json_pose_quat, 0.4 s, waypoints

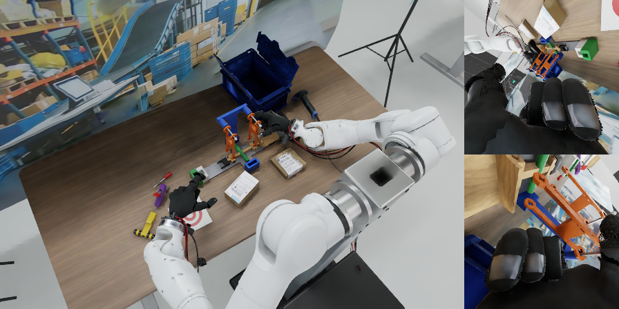R 467 -69 127, 4 100 1, -100 4 0, 69, tips -41 -100 194, -33 -191 195, -19 -128 102, 4 -122 105, 16 -120 95. L 317 254 216, -14 -93 -33, 98 -17 8, 68, tips -39 94 196, -38 181 201, -21 118 118, -1 114 120, 10 115 110. Camera -109 453 1187, 43 -31 -85, -58 -81 0
{"right": {"position": [0.467, -0.069, 0.127], "rotation": [0.511, -0.487, 0.509, 0.492], "gripper": 0.069, "thumb": [-0.041, -0.100, 0.194], "index": [-0.033, -0.191, 0.195], "middle": [-0.019, -0.128, 0.102], "ring": [0.004, -0.122, 0.105], "little": [0.016, -0.120, 0.095]}, "left": {"position": [0.317, 0.254, 0.216], "rotation": [0.398, 0.639, 0.505, -0.422], "gripper": 0.068, "thumb": [-0.039, 0.094, 0.196], "index": [-0.038, 0.181, 0.201], "middle": [-0.021, 0.118, 0.118], "ring": [-0.001, 0.114, 0.120], "little": [0.010, 0.115, 0.110]}}

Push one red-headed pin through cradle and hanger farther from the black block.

{"right": {"position": [0.465, -0.113, 0.169], "rotation": [0.511, -0.487, 0.510, 0.492], "gripper": 0.071, "thumb": [-0.040, -0.101, 0.194]}, "left": {"gripper": 0.070, "index": [-0.037, 0.180, 0.201]}}
